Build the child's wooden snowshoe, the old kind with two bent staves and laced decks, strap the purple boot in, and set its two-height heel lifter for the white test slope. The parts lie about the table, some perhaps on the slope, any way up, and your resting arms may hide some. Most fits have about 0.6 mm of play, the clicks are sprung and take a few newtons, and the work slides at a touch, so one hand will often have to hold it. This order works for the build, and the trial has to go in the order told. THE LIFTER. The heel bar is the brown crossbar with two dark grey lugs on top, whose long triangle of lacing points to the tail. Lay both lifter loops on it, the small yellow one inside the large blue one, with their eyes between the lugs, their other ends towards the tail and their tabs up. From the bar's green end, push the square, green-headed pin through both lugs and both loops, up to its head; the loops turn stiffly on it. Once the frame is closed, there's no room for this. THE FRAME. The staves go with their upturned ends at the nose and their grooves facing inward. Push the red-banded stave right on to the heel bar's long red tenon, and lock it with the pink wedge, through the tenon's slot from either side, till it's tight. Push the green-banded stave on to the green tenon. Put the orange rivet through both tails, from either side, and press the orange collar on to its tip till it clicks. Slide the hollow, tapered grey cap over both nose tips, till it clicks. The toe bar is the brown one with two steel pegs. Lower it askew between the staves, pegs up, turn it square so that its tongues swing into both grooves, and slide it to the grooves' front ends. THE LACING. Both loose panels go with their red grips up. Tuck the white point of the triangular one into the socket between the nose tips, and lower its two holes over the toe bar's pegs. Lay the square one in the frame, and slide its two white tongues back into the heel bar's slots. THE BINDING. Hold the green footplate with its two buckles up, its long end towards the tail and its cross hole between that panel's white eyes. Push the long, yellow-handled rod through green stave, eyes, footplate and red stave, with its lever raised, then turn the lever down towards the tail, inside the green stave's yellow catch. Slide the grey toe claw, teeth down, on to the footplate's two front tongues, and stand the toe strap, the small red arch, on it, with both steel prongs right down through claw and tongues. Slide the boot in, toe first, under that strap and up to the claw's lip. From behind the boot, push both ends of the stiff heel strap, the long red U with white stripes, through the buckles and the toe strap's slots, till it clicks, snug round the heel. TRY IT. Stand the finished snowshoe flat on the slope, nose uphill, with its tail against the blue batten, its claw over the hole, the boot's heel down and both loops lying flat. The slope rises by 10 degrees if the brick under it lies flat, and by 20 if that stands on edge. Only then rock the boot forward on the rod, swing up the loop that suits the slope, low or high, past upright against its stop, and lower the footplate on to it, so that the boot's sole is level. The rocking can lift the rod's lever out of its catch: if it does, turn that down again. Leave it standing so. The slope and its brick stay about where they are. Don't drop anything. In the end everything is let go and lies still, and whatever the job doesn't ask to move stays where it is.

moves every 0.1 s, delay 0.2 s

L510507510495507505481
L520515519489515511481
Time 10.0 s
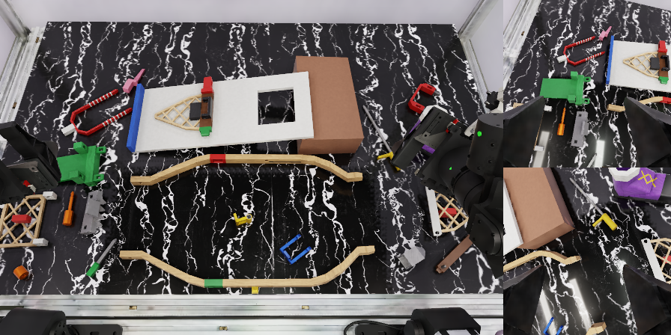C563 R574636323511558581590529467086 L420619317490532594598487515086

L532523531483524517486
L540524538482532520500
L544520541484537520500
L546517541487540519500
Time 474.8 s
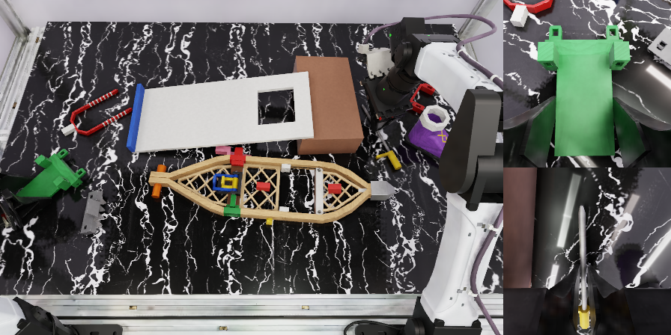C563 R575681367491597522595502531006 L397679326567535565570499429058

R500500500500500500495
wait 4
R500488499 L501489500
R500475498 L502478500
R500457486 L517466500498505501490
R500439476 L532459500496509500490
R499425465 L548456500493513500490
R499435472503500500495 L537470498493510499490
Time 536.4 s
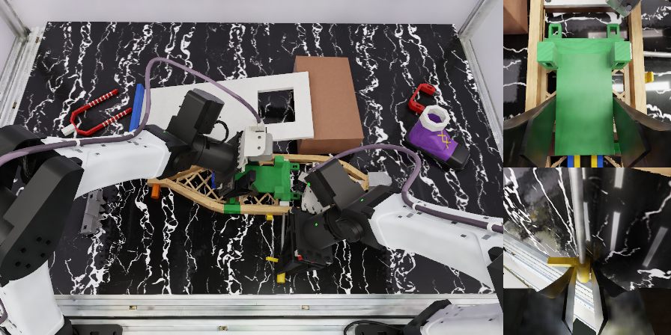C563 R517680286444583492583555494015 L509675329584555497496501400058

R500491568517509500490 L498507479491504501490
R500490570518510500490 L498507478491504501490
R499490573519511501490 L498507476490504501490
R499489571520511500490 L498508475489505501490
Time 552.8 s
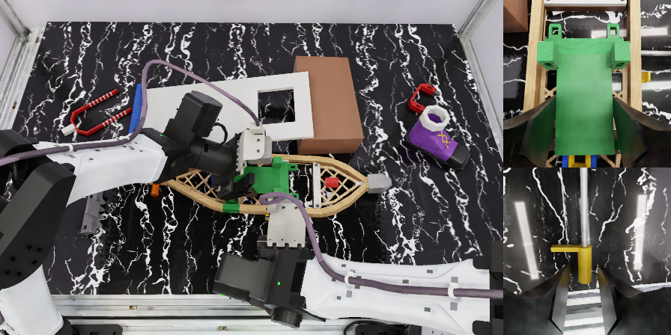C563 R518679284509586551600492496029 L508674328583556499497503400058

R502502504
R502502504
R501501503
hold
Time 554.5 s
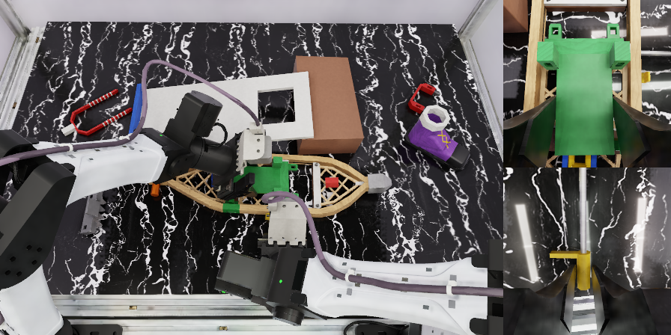C563 R518680286508585552600492496015 L508674328583556499497503400058

R500500500500500500495
R500500500500500500495
R499500500500500500507
hold
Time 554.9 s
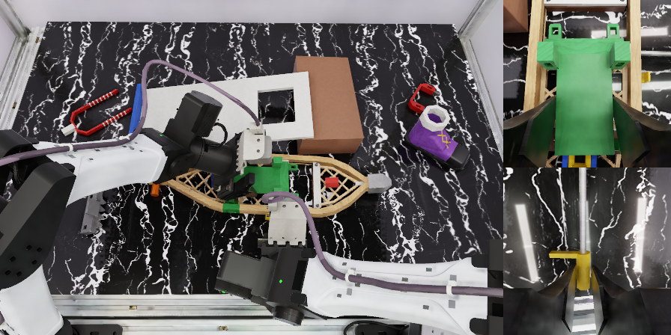C563 R518680286508585552600492496015 L508674328583556499497503400058

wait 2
R500497500497500502500
R500495501494499504500
R500495500494498507500
R499495499495498510500
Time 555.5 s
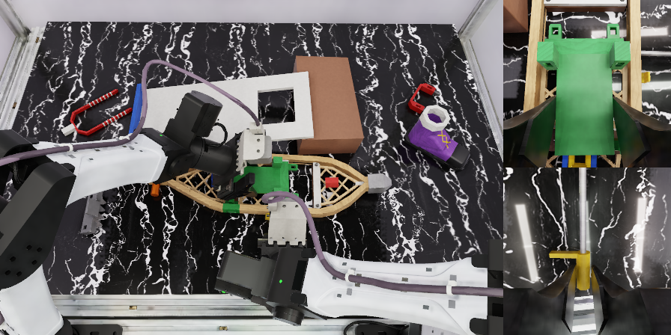C563 R518680286508585552600493496015 L508674328583556499497503400058

R499497502498499512500 L499502498
R497497506500500514500 L499503495498501501490
R496497509500500517500 L499503495
R496496512501500520500 L499503495
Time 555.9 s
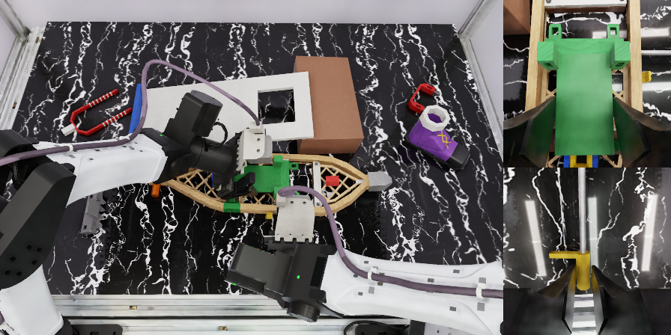C563 R519679286500586550600502497015 L508673329584555499497504400058

R495496515501500522500 L499504494
R494495517502500523500 L498504493497501501490
R492495519502500523500 L498504492496501501490
R491493521503501524500 L498505491495502501490
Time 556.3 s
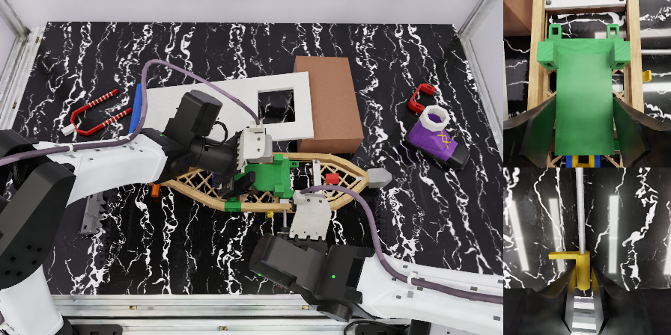C563 R520679287487586549599517497015 L508673330584555501498505400058

R491492522504501524500 L498504490495502501490
R490490523505501523500 L499504489495503501490
R491490524507502519500 L499504488495503501490
R491490526508503518500 L499504489495503501490
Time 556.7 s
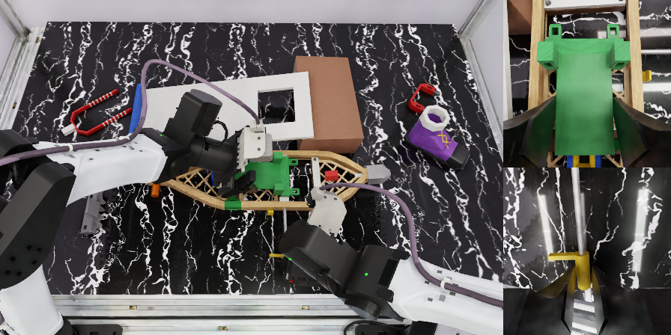C563 R520680289468583546593538497016 L508673331583555502499506400058

R500500500500500500500 L500500500500500500490
R500500500500500500500 L500500500
R501500494499499495500
R502500498499500496500
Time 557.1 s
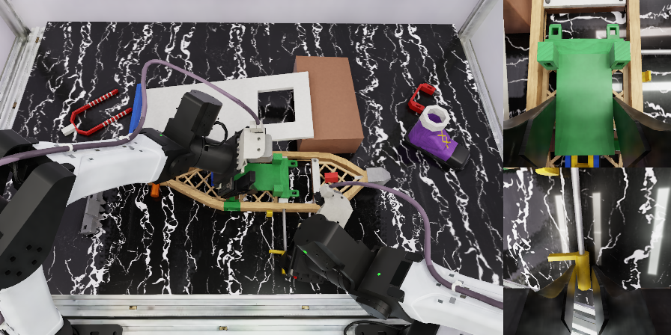C563 R520679290464580547591542497015 L508674329583556501498505400058

R502500498498500497500 L500500503
R502500499 L500500503
L500500503
L500500503
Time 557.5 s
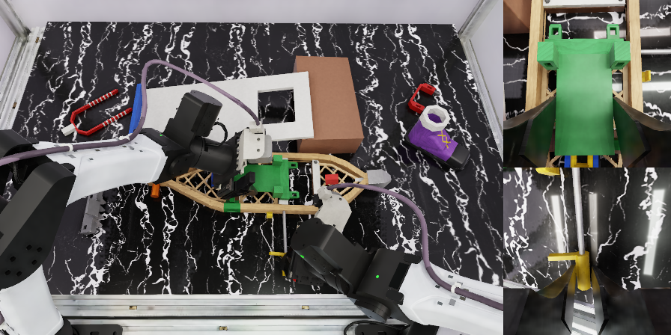C563 R520679289465581547591541498015 L508674329583555500498504400058

L500499503
L500499504
L500499504
L500499504
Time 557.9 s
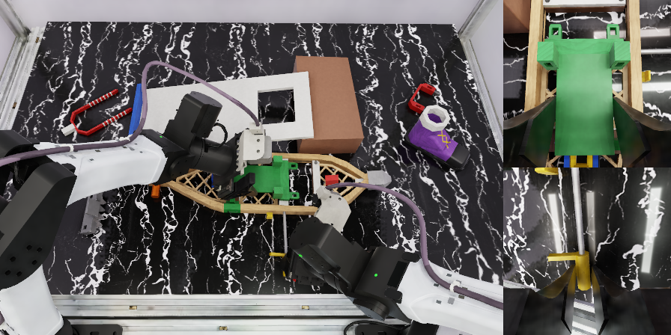C563 R520680289466582546592539497015 L508674329583555500498504400058

L499499504
R499499500 L500500504
R499497500 L500501504
R498495500498502502500 L500502504
R497493501495505504500 L501502504
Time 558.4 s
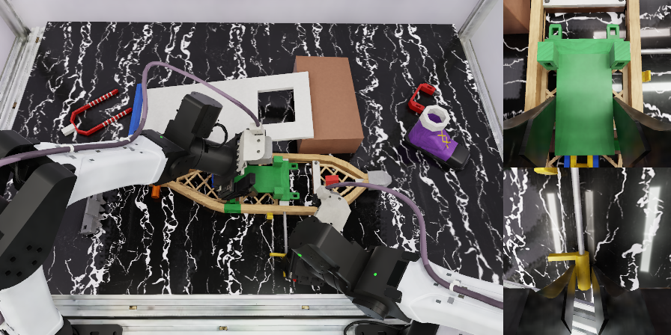C563 R521680289467583546592539497015 L508674329583555500498504400058

R496493501495505507500 L500502505
R495494501496505509500 L500503505
R494495501497504511500 L499503505
R494495501499503512500 L499503505
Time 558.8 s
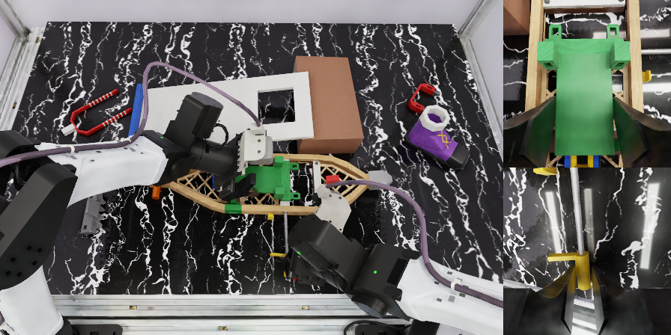C563 R521679289467584544592539495016 L508674328584555500498504400058

R494496501499503513500 L499503505
R494496501500503514500 L499503505
R494497501500502514500 L499503505
R494497501500502514500 L498503505
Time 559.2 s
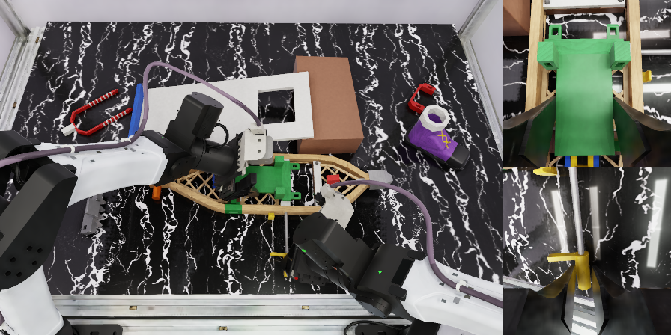C563 R521679289464582544590543493016 L509674328584555500498504400058

R494497501499502512500 L498503505
R494496501499502510500 L498503504
R494496501500502508500 L498502504
R494496501500502508500 L499502504
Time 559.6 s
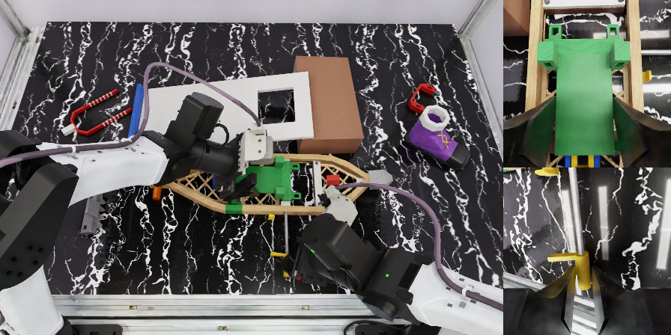C563 R521679289460580544588548493016 L509674328584554500498504400058

R494496501500502508500 L499502504
R494496501500501507500 L499502503
R495495501500501506500 L499501503
R495495502500501504500 L499501503
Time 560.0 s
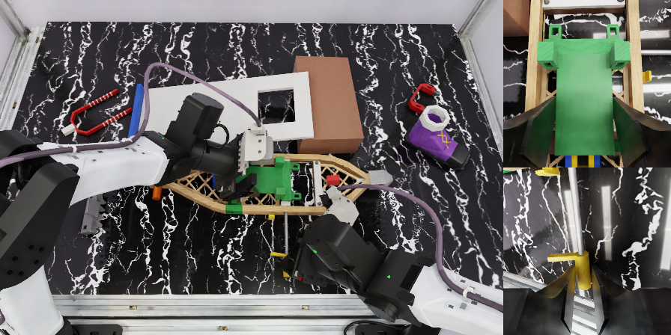C563 R521679289458579544586551492016 L509674328584554500497504400058

R495495501500500503500 L499501502
R495496502 L499501502
R496496502 L499501502
R496496502 L499501502
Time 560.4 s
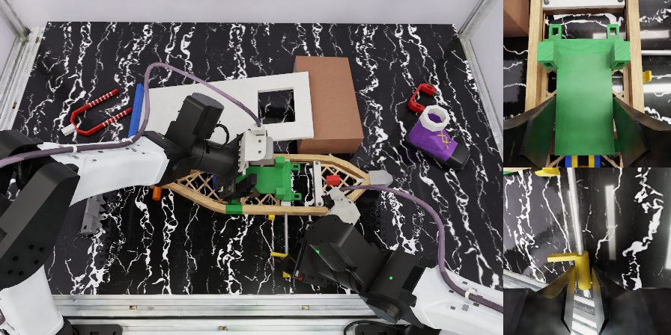C563 R521679289457579544585552491016 L509674328584554500497504400058

R496496502 L499501502
R496496502 L499501502
R496496502 L499501502
R496496502 L499501502
R496496502 L499501502
R497496502 L499501502
R497496502
R497497502
R497497502
R497497502
R497497502 L500501501499499501490
R497498502 L500502502497499501490
R497498502 L499503502496499501490
R497499502 L499503502495499501490
R497499501 L499503501495499501490
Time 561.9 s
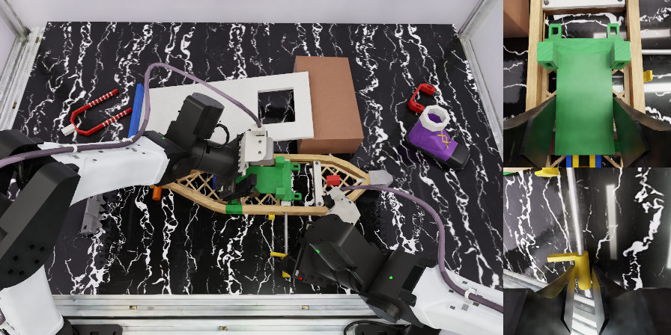C563 R520679289457579544585552490016 L509674329584555499496504400058

R497499501 L499503500494499500490
R497499501 L499503500494499500490
R498499500 L499502499494499500490
R498499500 L499502499494499500490
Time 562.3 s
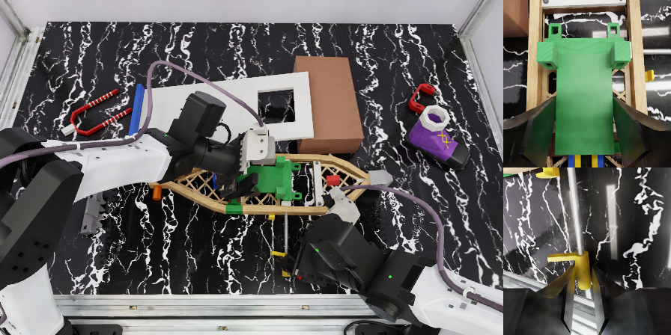C563 R520679289457579544585552490016 L509675329583555499496504400058

L499501499494499499490
L498501498494498499490
L498501498495498499490
L499501498495498499490
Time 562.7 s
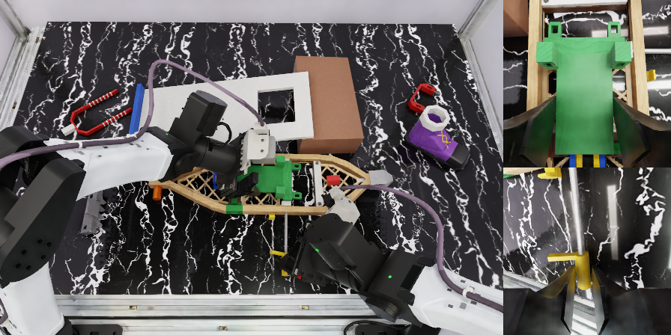C563 R520679289456578544584553490016 L509675329583556498495503400058

L499501498495498499490
L499501498495498500490
L499500497496499500490
L499500497496499500490
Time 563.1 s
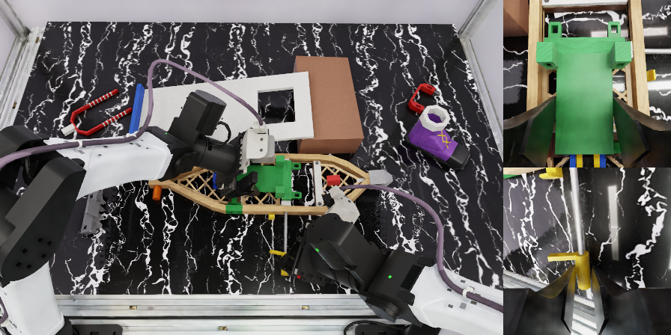C563 R520679289456578544584553490016 L509675330583555498496503400058

L500500497496499500490
L500500497497499500490
L500500497
L500500497
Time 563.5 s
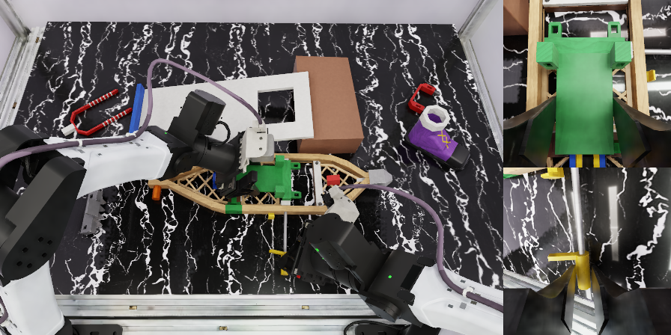C563 R520679289456578545584553491016 L509675330583555498496502400058

R502501499 L500500496
R503502499 L500500495
R503502499 L500499494497500500490
R504503498 L500499494
R504503497 L500499494
R504503497 L500499494
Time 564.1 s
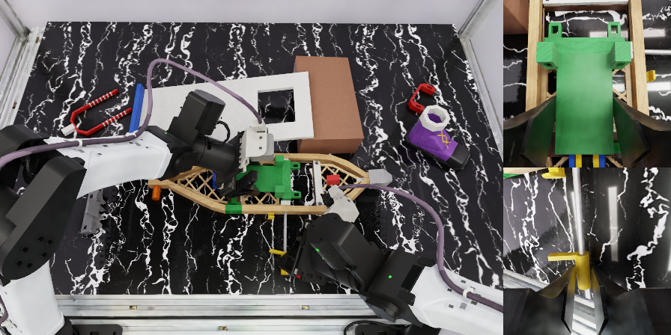C563 R520678290455577545584553492015 L509675330583555498497501400058

R504504497 L500499494
R504504497 L500499494
R504504497 L500499495
R504504497 L500499495
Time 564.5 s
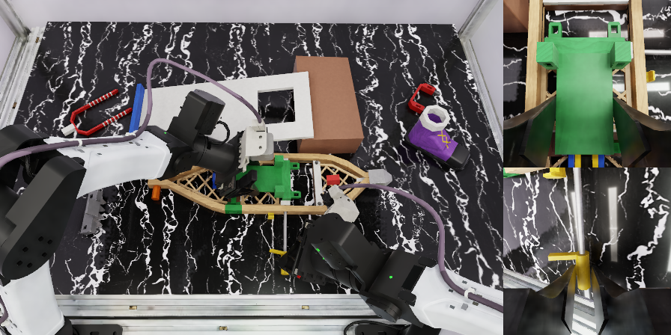C563 R520678290455577545584553492015 L509675330583555498497500400058

R503504497 L500499495
R503504497 L500499495
R503504498 L500500496
R503504498 L499499496
R503504498 L499500497
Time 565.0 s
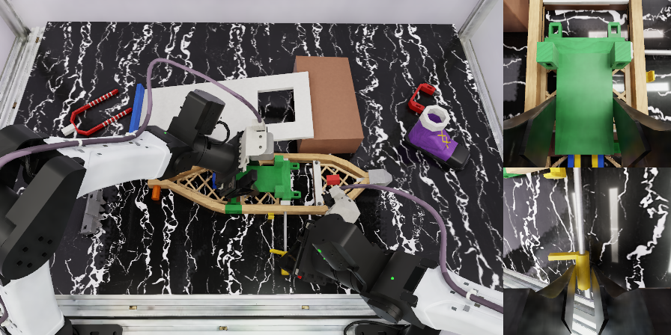C563 R520678290455577545584554492015 L509675330583555498498500400058

R503504498 L499500497
R503504498 L500499498
R503504498 L500499498
R503504499
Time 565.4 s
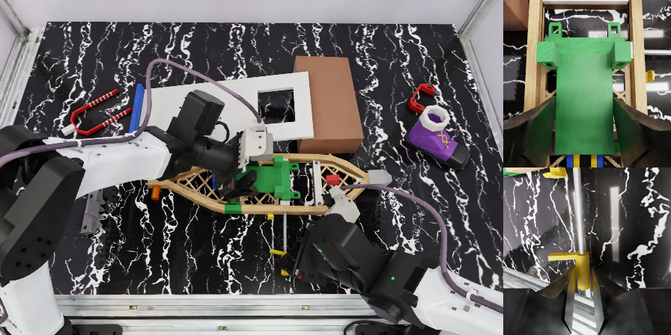C563 R520678289454577545583555492015 L508675329583556498498499400058

R503504499
R503504499
R503504499
R503503499
R503503499
R503503499
R503503499
R503503499
R503503499
R503503499
R503502501
R503501504
R504501507
R504501510
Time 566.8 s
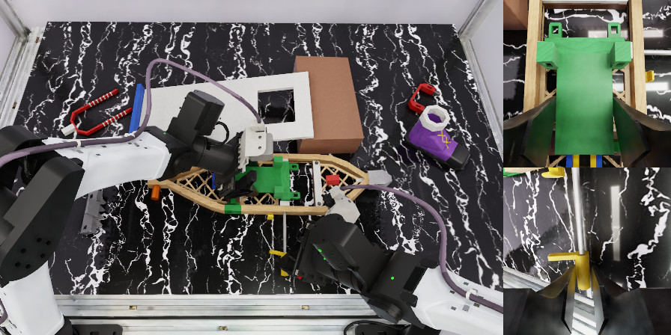C563 R520678289454577544583555491015 L508675329583556498498499400058

R504500512
R504499515503500497500
R504498517504501497500
R504497520505501497500
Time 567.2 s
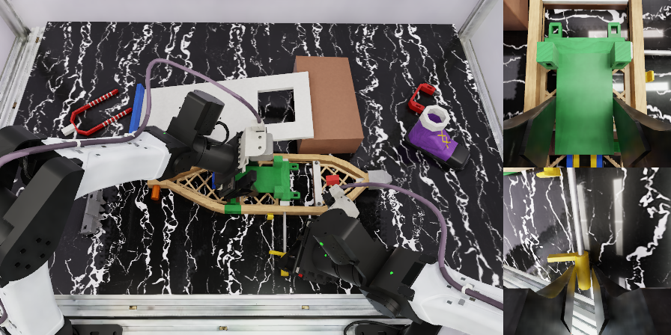C563 R519679289452578540582556490016 L508675329583556498498500400058

R505497522506502496500
R505497525507502496500
R505497524508503495500
R505496524509504495500 L500501498
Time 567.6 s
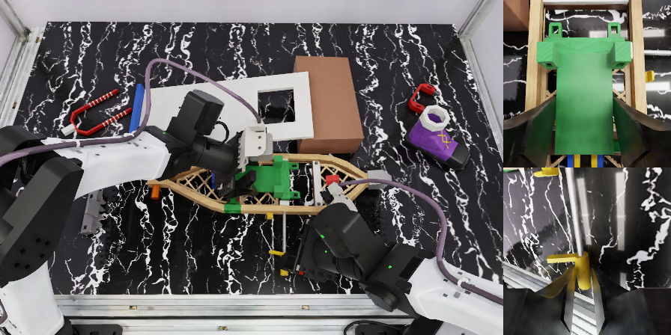C563 R519680290450578537582557490016 L508675330583556498498500400058

R505495523510504495500 L501501497
R506496523509504495500 L501501497
R506496523509505495500 L501501497
R506496523509504495500 L501501497
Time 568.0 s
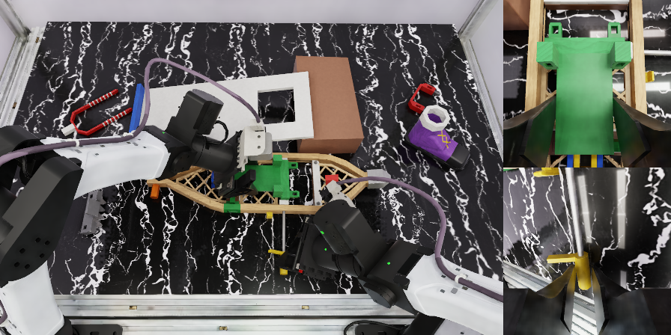C563 R519680290449578536581557490016 L508675330583556499498501400058

R506496523510505495500 L501501497
R506496523510505495500 L501501498
R506496523510505495500 L501501498
R506496523510505495500 L501501497
R506497523510505495500 L501501498
R506497523509505495500 L501501498
R506497523509505494500 L501501498
R506496523510505495500 L501501498
R506495523510505495500 L501500498
R506495523510505495500 L501501498
R506497523509505494500 L501500498
R506497518509505494500 L501501498
R506497514509505495500 L501501498
R506496511510505495500 L501501498
R507497511509505494500 L501501498
R508497509509505495500 L501500498
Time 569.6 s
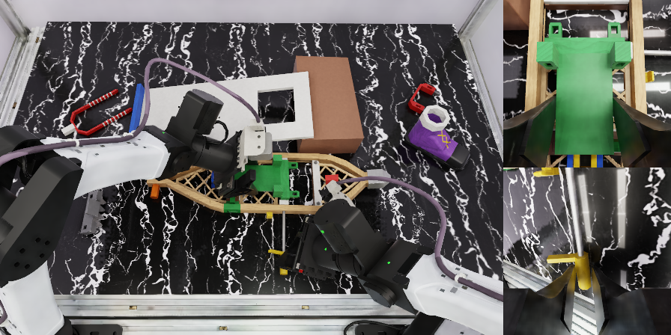C563 R519680290449578536581557490016 L508675330583556499498500400058

R507498506508505496500
R507498503507504496500
R506499501506504496500
R506499501505504496500
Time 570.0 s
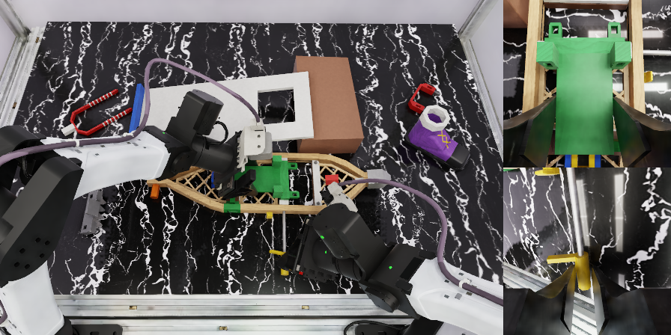C563 R519679289451578539582556491016 L508675329583556498499499400058

R506500502504503497500
R506500503504502497500
R505500503503502497500
R505500503503502497500
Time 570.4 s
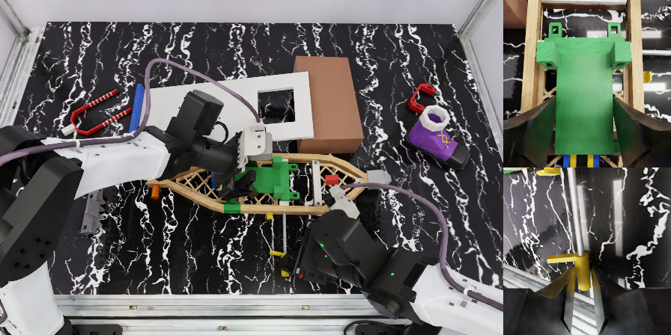C563 R520679289452577542582556490016 L508675329583556498499498400058

R505500503503502497500
R505500503503501497500
R505501503503501497500
R504501503502501497500 L500500502
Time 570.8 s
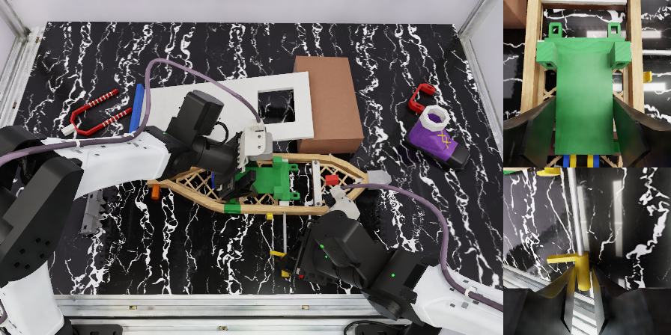C563 R520679289453577542582556490016 L508675329583556498499498400058

R504502503502501498500
R504501503
R503501502
R502501502
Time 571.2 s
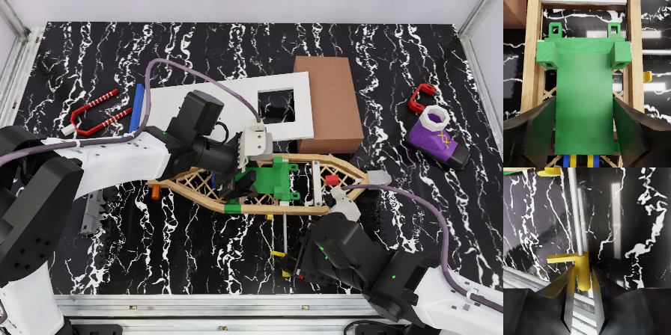C563 R520679289453577543583555491016 L508675329583556498499498400058

R502501502
R502501502
R502501502
R501501501
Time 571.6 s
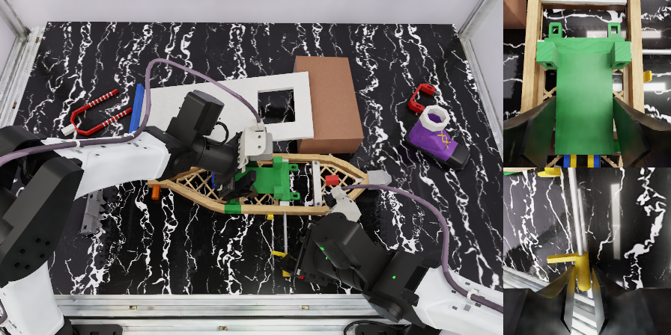C563 R520679289454577544583555491016 L508675329583556497498498400058

hold
hold
L500500501500499500514
L500500501500499500508
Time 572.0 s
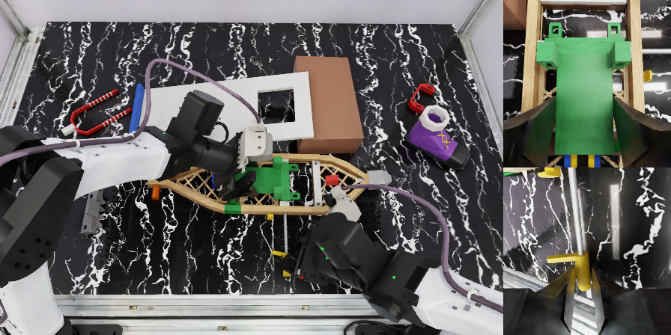C563 R520679289454577544583555492016 L508675329583555497498498400058

L500500502500499500506
L498501505
R499500498 L498501505
R499500499 L498501504
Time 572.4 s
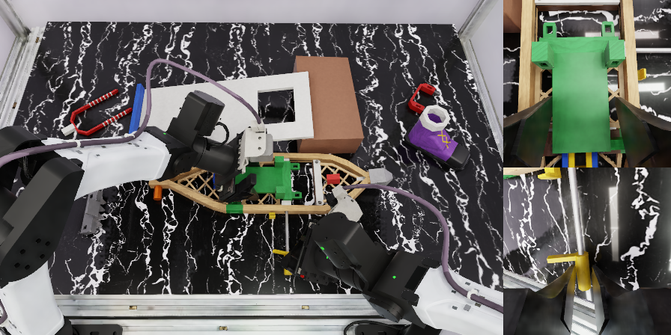C563 R521679290455577545584554491016 L509675328584555496497498400066

R499500498 L498501504
R499500498 L498501504
R499500499 L498501504
R499500499 L498501504
R499500499 L498501504
R498500498 L499501504
R499500498 L499500503
R499500498 L499500503
R499500498 L499500503
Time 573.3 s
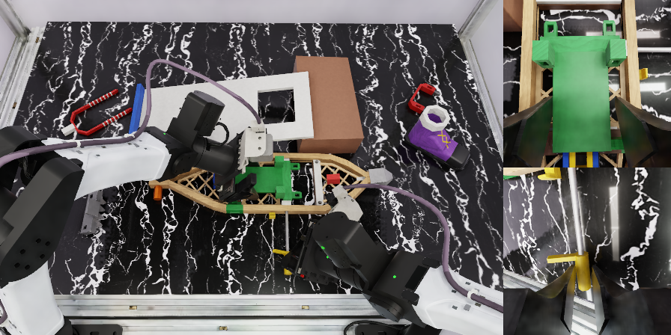C563 R521679290455577545584554491016 L508675328583555497497498400065

R499500498 L500499502
R499500498
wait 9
R499499500
R499498502501500500500
R499497504
R499497506
R498497508
R498497510
R499496512
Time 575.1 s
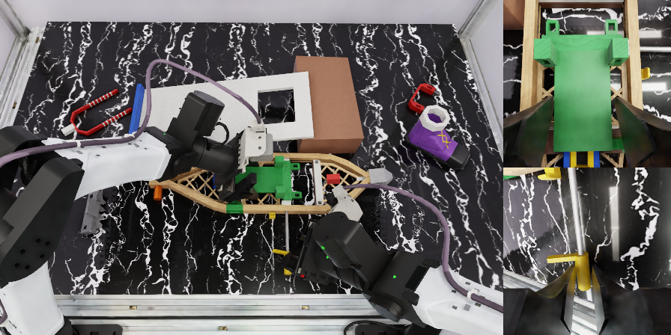C563 R521679290455577544583554491016 L508675329583556497498498400065

R499495513
R499494514
R499494516503501499500
R500494518503501499500
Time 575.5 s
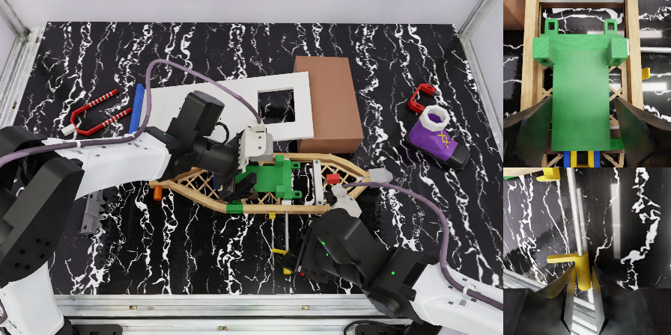C563 R521679290453578543583555491016 L508675329583555498498499400065

R500495519504502499500
R500495519505502498500
R501496520505502498500
R501495519505503498500
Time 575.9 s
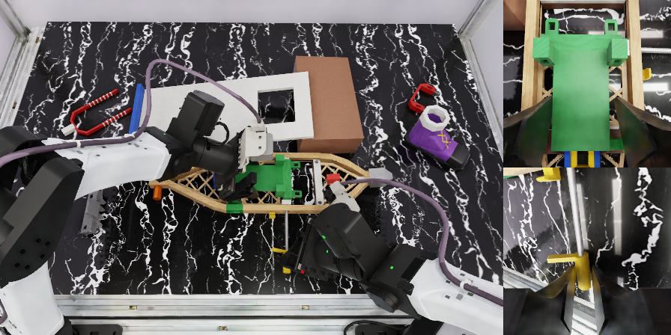C563 R520680291452578540583556491016 L508675329583555498499499400065

R501494519506503498500
R501493520507503498500
R501495519506504498500
R501495519506504498500
